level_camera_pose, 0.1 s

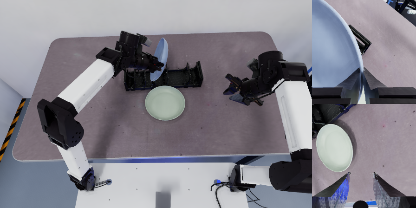R 259 597 369, -40 87 29, 79 49 -38, 30. L 9 577 507, 74 58 35, 61 -34 -72, 3. Camera 818, -2 87 49, 100 2 0
R565649342460587529579549462030 L502644377574558535561466428003

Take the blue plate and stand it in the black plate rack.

R565649342460587529579549462031 L501643380574557536563460433000
